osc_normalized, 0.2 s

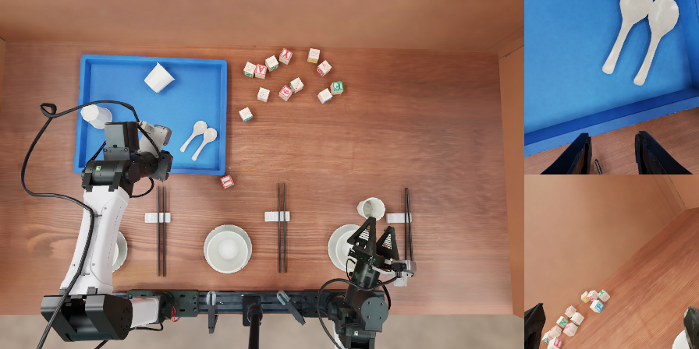R 234 -309 201, 94 -33 1, -25 -73 -63, 91. L 401 234 121, 26 -18 -95, -26 -96 11, 27. Camera 296 -4 940, 8 -3 -100, 2 -100 3

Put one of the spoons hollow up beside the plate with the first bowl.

[0.000, 0.000, 0.000, 0.000, 0.000, 0.000, -1.00, 0.098, -0.072, -0.019, 0.045, -0.004, -0.132, 0.38]
